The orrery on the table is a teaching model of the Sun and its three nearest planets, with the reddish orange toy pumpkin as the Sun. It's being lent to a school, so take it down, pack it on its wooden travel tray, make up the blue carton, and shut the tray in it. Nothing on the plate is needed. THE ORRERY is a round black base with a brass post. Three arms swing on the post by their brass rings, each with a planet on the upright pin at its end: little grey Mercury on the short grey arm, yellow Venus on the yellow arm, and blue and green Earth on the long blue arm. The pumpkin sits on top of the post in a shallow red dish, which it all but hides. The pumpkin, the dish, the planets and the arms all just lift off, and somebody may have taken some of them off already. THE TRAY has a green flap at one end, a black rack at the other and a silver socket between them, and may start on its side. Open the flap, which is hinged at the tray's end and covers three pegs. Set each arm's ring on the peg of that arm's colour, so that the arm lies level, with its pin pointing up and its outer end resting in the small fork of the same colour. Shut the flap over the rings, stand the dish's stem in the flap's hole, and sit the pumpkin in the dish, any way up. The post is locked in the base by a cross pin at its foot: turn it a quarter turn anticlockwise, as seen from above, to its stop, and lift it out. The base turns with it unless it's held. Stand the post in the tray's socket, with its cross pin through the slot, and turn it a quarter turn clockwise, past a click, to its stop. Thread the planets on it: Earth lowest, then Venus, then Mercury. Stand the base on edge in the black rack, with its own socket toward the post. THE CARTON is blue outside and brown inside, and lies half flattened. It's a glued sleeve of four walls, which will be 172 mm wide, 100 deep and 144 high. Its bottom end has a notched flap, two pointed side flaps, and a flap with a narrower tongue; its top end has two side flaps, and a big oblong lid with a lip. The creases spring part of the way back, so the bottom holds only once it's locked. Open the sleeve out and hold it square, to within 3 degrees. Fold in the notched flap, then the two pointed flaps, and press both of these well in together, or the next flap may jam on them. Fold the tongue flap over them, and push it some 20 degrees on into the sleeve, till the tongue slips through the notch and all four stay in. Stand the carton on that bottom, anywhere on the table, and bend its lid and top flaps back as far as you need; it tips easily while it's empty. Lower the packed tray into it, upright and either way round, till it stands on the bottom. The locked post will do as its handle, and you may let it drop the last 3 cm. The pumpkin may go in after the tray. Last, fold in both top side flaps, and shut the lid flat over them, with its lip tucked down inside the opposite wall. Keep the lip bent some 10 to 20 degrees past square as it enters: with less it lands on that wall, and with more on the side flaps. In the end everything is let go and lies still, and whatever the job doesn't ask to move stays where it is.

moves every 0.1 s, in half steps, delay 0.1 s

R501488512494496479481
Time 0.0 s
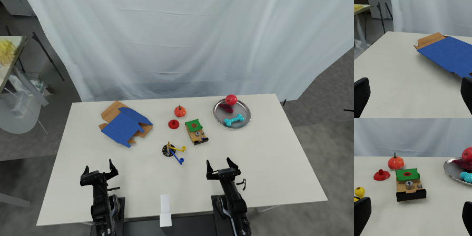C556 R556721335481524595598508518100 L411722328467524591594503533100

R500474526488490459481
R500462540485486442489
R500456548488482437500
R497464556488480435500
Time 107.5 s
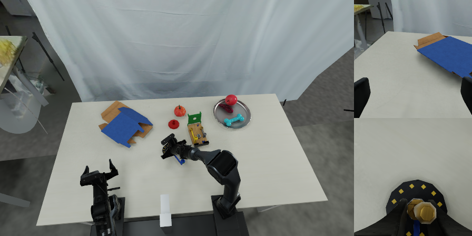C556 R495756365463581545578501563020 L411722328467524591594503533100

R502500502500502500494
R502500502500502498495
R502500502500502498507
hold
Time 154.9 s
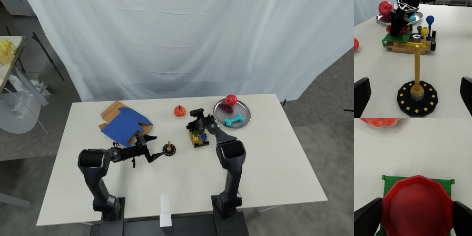C556 R538750401487589544597501526074 L482737361588527538540501408099

R502514498
R502512500
R500508500
hold
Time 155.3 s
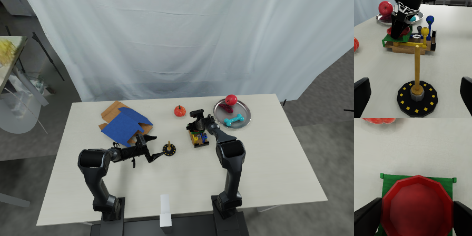C556 R538752400487589543597502526074 L482737361588527538540501408099

hold
hold
R500500500500500500514
R500500500500500500514
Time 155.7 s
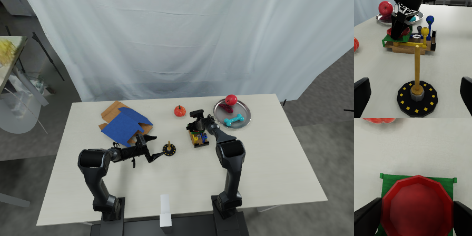C556 R538752400487589544597501526078 L482737361588527538540501408099

R500500500500500500509
hold
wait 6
R503474494 L509518495495482506500
R505450490 L519536490489466511500
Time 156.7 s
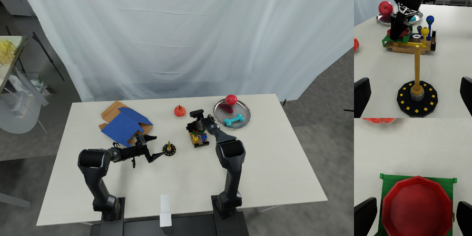C556 R538752400487589544597501526087 L482738360588527540541499409099

R498418476 L523550488486452517500
R491396467500504500500 L521554494488446521500
R458402450502514502495 L514550497490448521500
R430418435502522504495 L510544497490450519500
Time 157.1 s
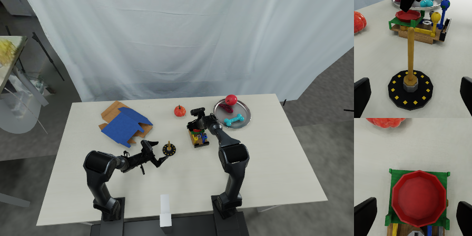C556 R536739395487589543597502524086 L487746357572539558563497423099

R409434423502528504494 L506532499493462513500
R407446415500530504494 L502524500495472510500
R410458413500534504494 L500514500495486508500
R410466413502536504494 L498512500497494506500
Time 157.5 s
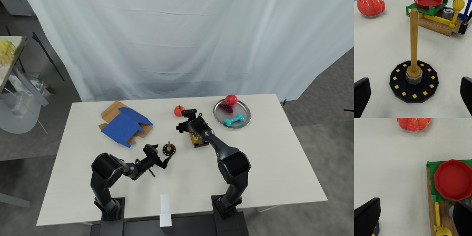C556 R518730382490589545599505511077 L488750357558544568576499435099

R409476415502536504494 L500508500
R409478419504538504494 L504502500
R416480428506534505494 L504502498
R425486437504532504494 L504502498
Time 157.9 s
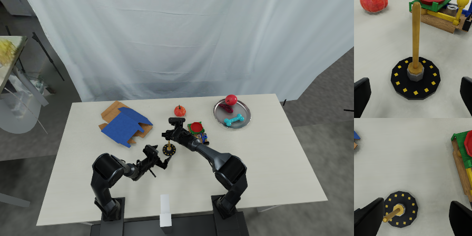C556 R502728367496588547599508493069 L488750357557545568577499436099

R448492457504526502494
R465492471504520500494
R485492489504512498494
R496492500504508498494
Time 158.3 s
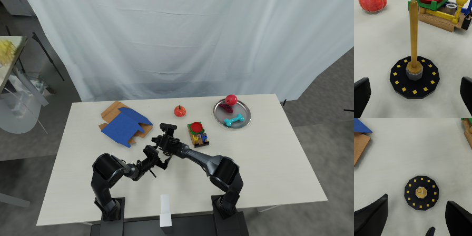C556 R493728360498588547598511484060 L488751357557546568577500436099

R504492504502506498494
R505492507502504498494
R505490507502504496494
R503490506502504496494
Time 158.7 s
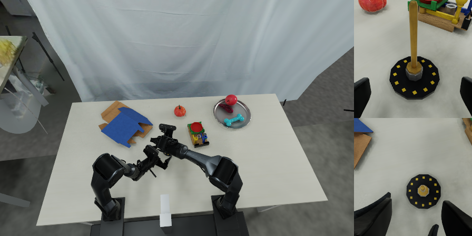C556 R493727360499588548598510483051 L488751357557546568576500436099

R504492504502502498494
R504496504502500498494
R502498502502500500494
R500500500502500500494
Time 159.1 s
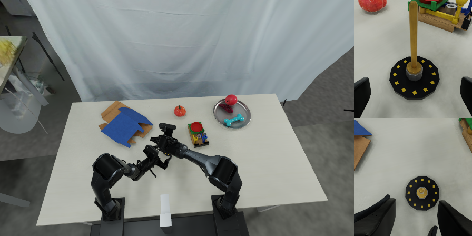C556 R493726361500587549598510482042 L488751357557546568576500436099

R500500500500500500494
R500500498500500500494
R500500498500500500494
R500500498500500500494
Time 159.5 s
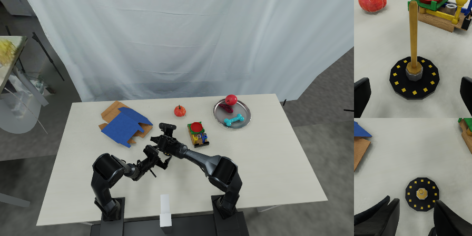C556 R493726361500587549598510482034 L488751357557546568576500436099

R500502498500500500494
R500500498500500500494
R502500500500500500494
hold
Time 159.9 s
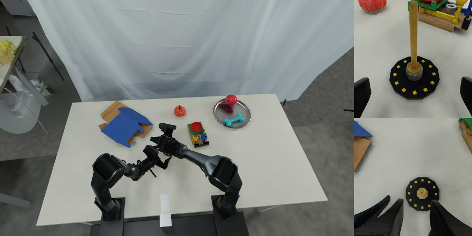C556 R493726361500587549598510482026 L488751357557546568576500436099

hold
hold
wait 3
L511516515
L520532528
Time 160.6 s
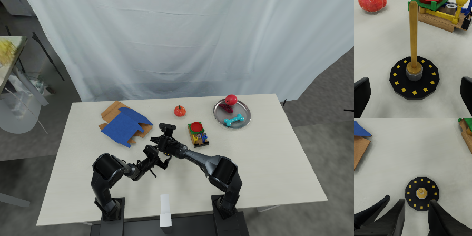C556 R493727361501587549598510482025 L488751357557546568576500436099

L527538535
L527530535
L524520528
L520512526
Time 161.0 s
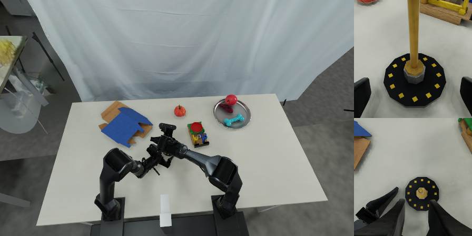C556 R493726361500587549598510482025 L492759362556548567577500436099

L516508522
L514504519
L511500515
L511500513
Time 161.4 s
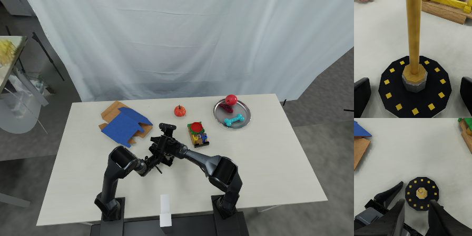C556 R494726361501587549598510482025 L495761365557548567577500436099

L511500513
L511500515
L509498513
L505496509
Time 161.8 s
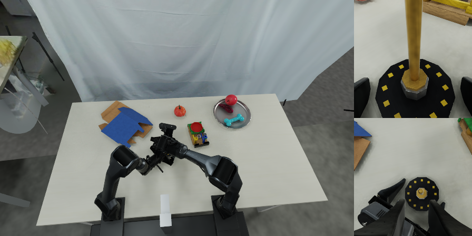C556 R494726361501587549598510482025 L496762367557547568577500436099

L502496504
L502496502502500498470
L502496502502500498470
L502494502502500498483
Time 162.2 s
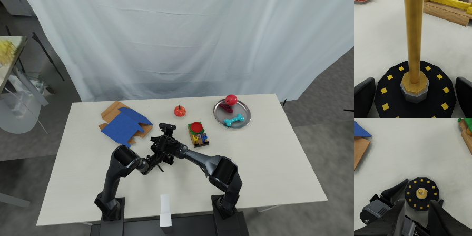C556 R494726361501587549598510482025 L496762367557547568577500436080

L502494502502500498490
L502494502502500498490
L502496502502500498490
L500496502502510498490
L500496502502522498490
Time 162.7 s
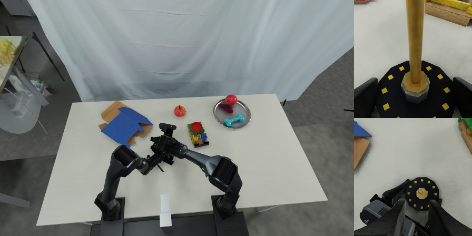C556 R494726361501587549598510482025 L496762367557547568576500435080

L502496500500530500490
L502496498500534500490
L502496498500534500490
L502496498500534500490
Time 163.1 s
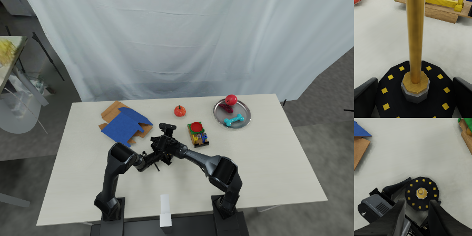C556 R494726361501587549598510482025 L496762367568546557564501423080

L502496498500534500490
L502496498500534500490
L502498496500534500490
L502498498500534500490
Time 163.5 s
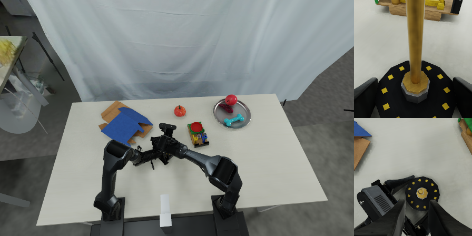C556 R494726361501587549598510482025 L497762366578546543548501412080

L500498498498524502490
L498498500498512502490
L498498500
L496496504
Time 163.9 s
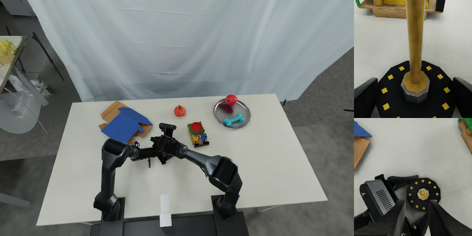C556 R494726361501587549598510482025 L497762366582546534538500408080

L496496504
L496496504
L496496504
L496498504
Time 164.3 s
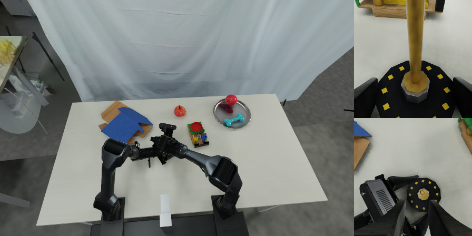C556 R494726361501587549598510482025 L497762366582546534538499408080

L498498504
L498498502
hold
hold
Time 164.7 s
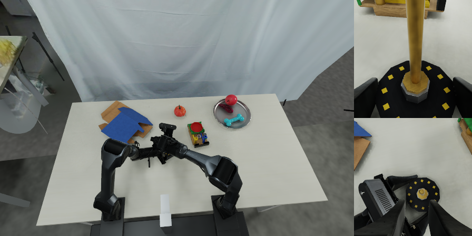C556 R494726361501587549598510482025 L497762366582547534539500408080

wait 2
R503522506494494495500
R509538513491488491500
R509546515489486489500
R503550512489486491500
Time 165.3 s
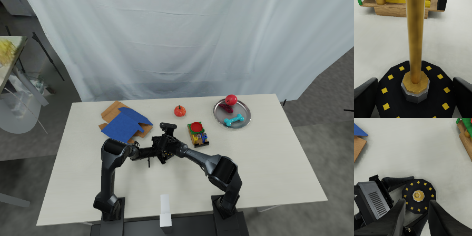C556 R496729363503588547599505485025 L497762366581547534539500408080

R499544510491488493500
R497538508492490495500
R495534506494492497500
R494528503494494499500
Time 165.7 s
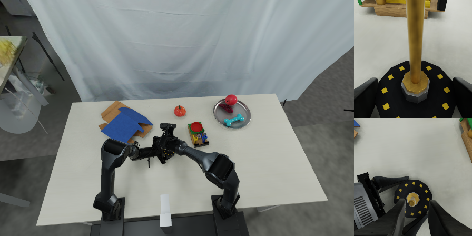C556 R497734365504590544599501489025 L497762366581547534539500408080

R494526503496496500500
R493526505
R493526505
R495526506
